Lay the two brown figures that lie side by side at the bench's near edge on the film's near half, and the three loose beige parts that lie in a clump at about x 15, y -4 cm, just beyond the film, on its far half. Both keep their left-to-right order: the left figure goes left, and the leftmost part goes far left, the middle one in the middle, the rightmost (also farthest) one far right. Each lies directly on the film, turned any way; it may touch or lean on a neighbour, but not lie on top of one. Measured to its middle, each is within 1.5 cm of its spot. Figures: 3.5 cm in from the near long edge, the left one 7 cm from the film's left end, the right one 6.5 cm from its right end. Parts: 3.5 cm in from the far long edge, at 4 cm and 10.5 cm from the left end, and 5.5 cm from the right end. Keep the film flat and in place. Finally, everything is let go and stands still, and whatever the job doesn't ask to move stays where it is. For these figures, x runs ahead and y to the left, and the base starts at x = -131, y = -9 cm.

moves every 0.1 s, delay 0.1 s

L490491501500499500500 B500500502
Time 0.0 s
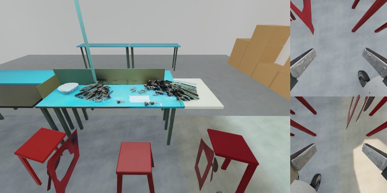C533 R607735323498590543600502500084e614651210 L390741301503590543600497501084e383645190 E500533

R495500500 L482480507501497500500
R495500500 L469470509501495500500
R497501499 L460463509500494500500e469494501
R498501499 L455458510500493500500e467493502
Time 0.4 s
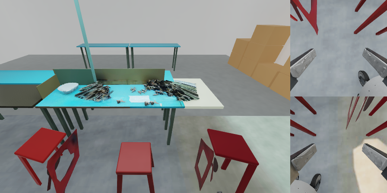C533 R607735323498590543600502500084e614651210 L377730303499590543600497508084e377643190 E500533

L453456510500492500500
L452455509500491500500
L452454508500490500500
L453454506501490500500
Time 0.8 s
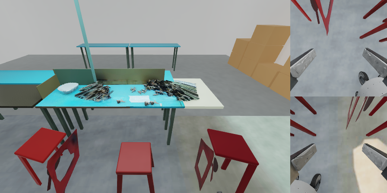C533 R607735323498590543600502500084e614651210 L355711305493591541598498521084e364640191 E500533

L453454505501490501500
L453454503500489501500
L454453502500489500500
L454453500500490500500
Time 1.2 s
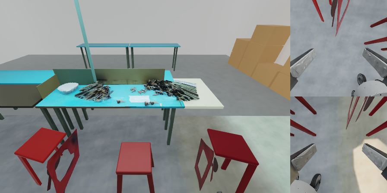C533 R607735323498590543600502500084e614651210 L334692305485591539593500537084e353637194 E500533

L455452500500490500500
L455452498500489500500
L454451497500489500500
L456451495500490500500
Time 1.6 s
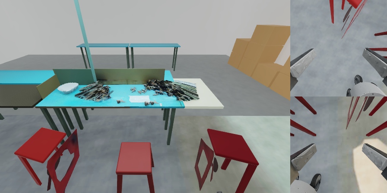C533 R607735323498590543600502500084e614651210 L313672302479592534585500552084e341631198 E500533

L457451494500491501500
L456451492500491501500
L457451492500492500500
L460454493501493500500
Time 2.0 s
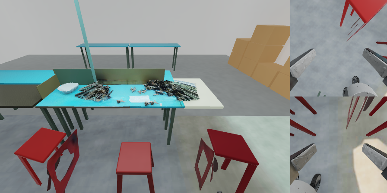C533 R607735323498590543600502500084e614651210 L294651298474592530577501563084e328622202 E500533

L463459493501494500500
L472468495500496500500
L481477497500497500500
L491487500
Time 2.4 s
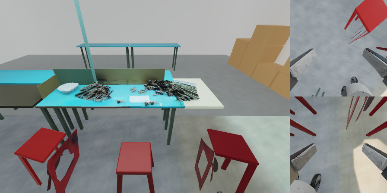C533 R607735323498590543600502500084e614651210 L281638295472592528572501569084e320615205 E500533

L499496502
L502499502
L502499502
L502499502
L501499501
L501500501 E715542
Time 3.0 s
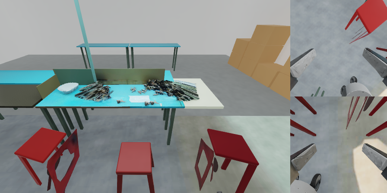C533 R607735323498590543600502500084e614651210 L280637295472592528572501570084e319614205 E509535

E715542
E669515
E598502
E527501
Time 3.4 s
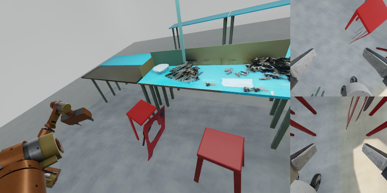C534 R630732247523590537583502444084e573647149 L344633407492592539599501517084e326610311 E539541

hold
hold
B505499496
B510498491
B515497488
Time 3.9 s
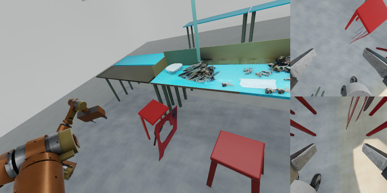C532 R631732235526590534577502436084e564647142 L361633421496592540600501508084e335610328 E543541

B518496487
B519495485
B519495485
B519495485
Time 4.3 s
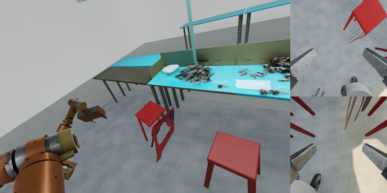C532 R633739236527590534576502436084e566654145 L366641426497592540600501507084e337618332 E543541

B519495485
B519495485
B519495485
B519495485
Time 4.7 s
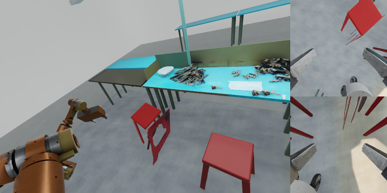C533 R633738231527590534577502436084e565653139 L365640420496592540600501507084e337617326 E543541

B518495485
B518495485
B518495485
B519495485
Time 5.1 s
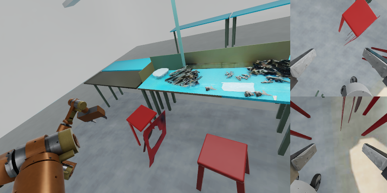C533 R636733233527590534576502436084e568649141 L368635422497592540600501507084e340612329 E543541

B519495484
B519496484
B519496485
B519496485
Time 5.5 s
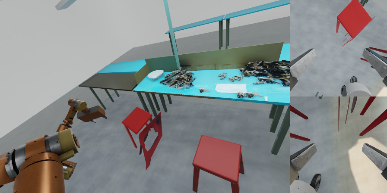C532 R631732236527590534576502435084e563648144 L364634426497592540600501506084e335611332 E543541

B519495485
B519495485
B519495485
B519495485
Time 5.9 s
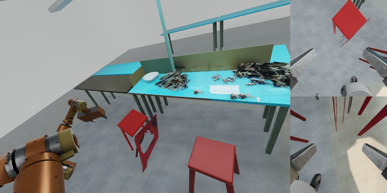C533 R633735234527590534577502436084e566650142 L365636422496592540600501507084e337613329 E543541

B519495485
B519495485
B519495485
B519496485
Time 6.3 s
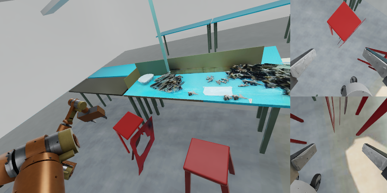C533 R636740234527590534576502435084e568655142 L368641423497592540600501507084e340618330 E543541

B519496485
B519496485
B519495485
B519495484
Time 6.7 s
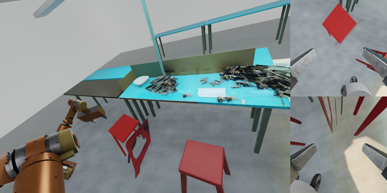C532 R635730233527590534576502436084e568645141 L368632422497592540600501507084e339609329 E543541

B518495485
B518495485
B518495485
B519495485
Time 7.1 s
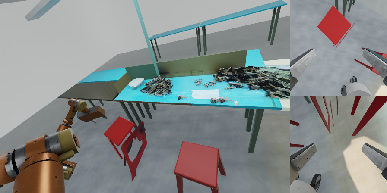C533 R634734235526590534577502436084e567650143 L365636421496592540600501508084e337613328 E543541

B519496484
B519496484
B519496485
B519495485
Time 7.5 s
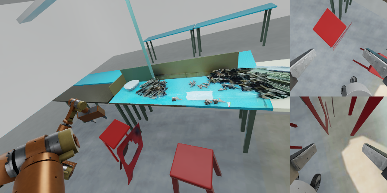C532 R636738233527590534577502436084e569654141 L368640421496592540600501507084e340617327 E543541

B519495485
B519495485
B519496485
B519496485
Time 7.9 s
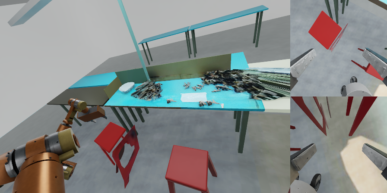C533 R635736238527590534577502436084e568652145 L367638425496592540600501507084e339615331 E543541

B519496485
B519495485
B519495485
B519495484
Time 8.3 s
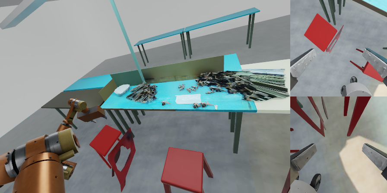C533 R635736233527590534577502436084e567651142 L367638422496592540600501507084e339615328 E543541

B519496484
B519496485
B519496485
B519496485
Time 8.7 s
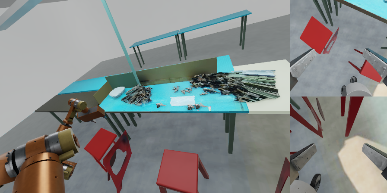C532 R629731231527590534576502435084e562647140 L362633421497592540600501506084e334610328 E543541

B519495485
B519495485
B519495485
B519496485
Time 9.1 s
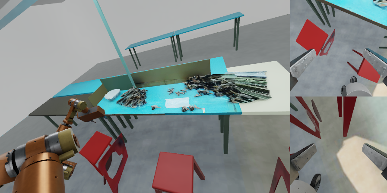C533 R638738241526590535578502437084e573653147 L366640423496592540600501509084e340617329 E543541

B519496485
B519496485
B519496485
B519495485
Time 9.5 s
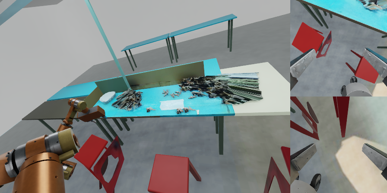C532 R632732235527590534576502435084e564647143 L365633425497592540600501506084e336610331 E543541

B519495485
B519495485
B519496485
B519496484
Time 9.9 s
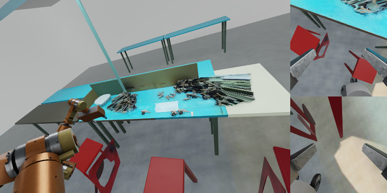C533 R635735237526590535577502437084e569650145 L366636423496592540600501508084e338613329 E543541

B519496484
B519496485
B519496485
B519496485
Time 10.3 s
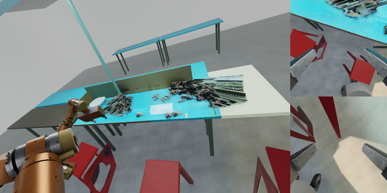C532 R634734237527590534576502436084e566650145 L366636425497592540600501507084e338613332 E543541

B519496485
B519496485
B519496485
B519496485
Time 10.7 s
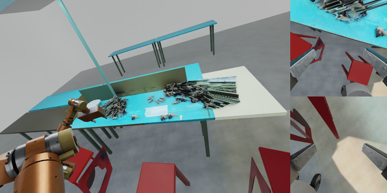C532 R636732236527590534577502436084e568647144 L368634424496592540600501507084e339611330 E543541

B519495485
B519495484
B519495485
B519496485
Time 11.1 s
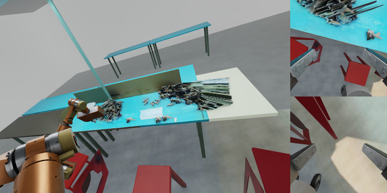C532 R638735238526590535578502437084e572650145 L366636421496592540600501509084e339613327 E543541

B519496485
B519496485
B519496484
B519496484
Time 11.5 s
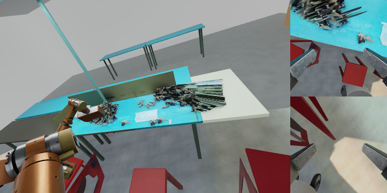C532 R637736236527590534577502436084e569651143 L368637423496592540600501507084e340614330 E543541

B519496485
B519496485
B519496485
B519496485
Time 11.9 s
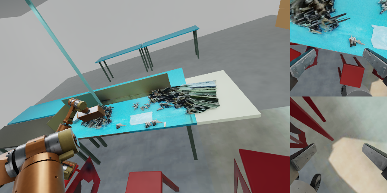C533 R629736236527590534577502436084e562651144 L361638424496592540600501507084e333615330 E543541

B519496485
B519496485
B519496485
B519496485
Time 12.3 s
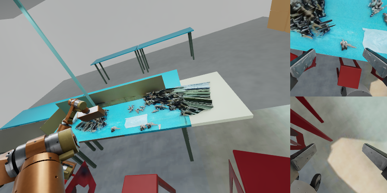C533 R638736236526590535578502437084e572652143 L368638421496592540600501508084e341615326 E543541

B519496485
B519496485
B519496485
B519496485
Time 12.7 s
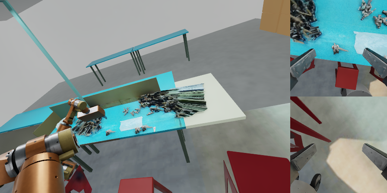C533 R636734236526590534577502436084e569649143 L367635422496592540600501508084e339612328 E543541

B519496485
B519496484
B519496484
B519496484
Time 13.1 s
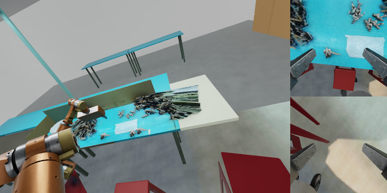C532 R634736235527590534576502435084e566651144 L368637426497592540600501506084e339614333 E543541

B519496485
B519496485
B519496485
B519496485
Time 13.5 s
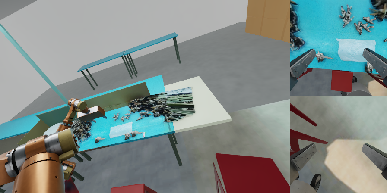C532 R634733238527590534577502436084e567648146 L366634426496592540600501507084e338611333 E543541

B519496485
B519496485
B519496485
B519496485
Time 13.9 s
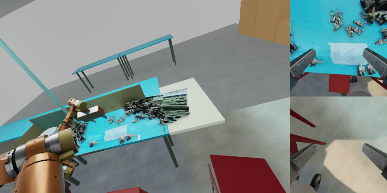C532 R636735235526590534577502436084e569650143 L366636421496592540600501508084e339613327 E543541

B519496485
B514497489
B509499493
hold
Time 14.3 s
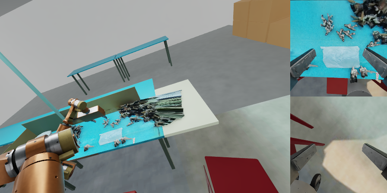C532 R634733230527590534577502436084e566649138 L365635417496592540600501507084e337612323 E543541

hold
hold
hold
hold
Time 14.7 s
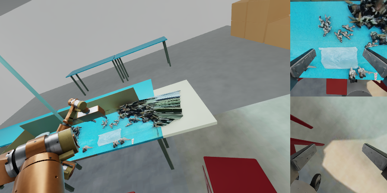C532 R633733230526590534577502436084e566649138 L364635417496592540600501508084e336612322 E543541

L506507491498508500493
L511513482496516500493
L515519475492526501500
L518523470490534502500
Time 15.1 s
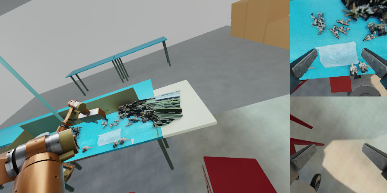C532 R633733230526590534577502436084e566649138 L369639410505594534598501482078e334610320 E543541

L518523469489536504500
L517522469489538506500
L517522470490539507500
L516522470491539508500
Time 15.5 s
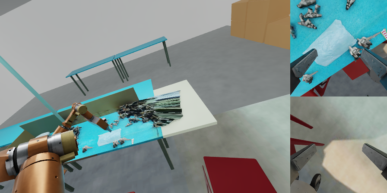C532 R633733230526590534577502436084e566649138 L377650397510599512572501430078e329605319 E543541

L516525471493536509500
L516528473495533509500
L510527482497522507500
L504523492499512504500
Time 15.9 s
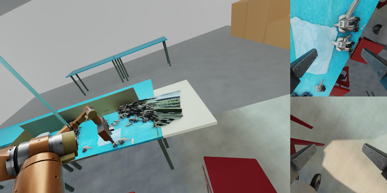C532 R633733230526590534577502436084e566649138 L383661386501600501532501405078e328600322 E543541

L501515497499505501500
L500508499
L500503500
hold
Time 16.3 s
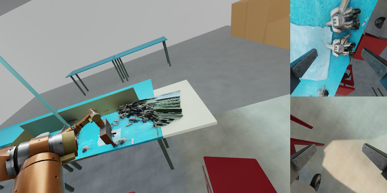C532 R633733230526590534577502436084e566649138 L383665385500600500528500404078e328601322 E543541

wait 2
L499504499500502500500
L499508498500503500500
L499512498
L500515499
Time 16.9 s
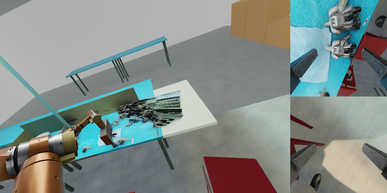C532 R633733230526590534577502436084e566649138 L383668385500600501525500403078e328601321 E543541

L500512500
L500507500
L500503500
hold
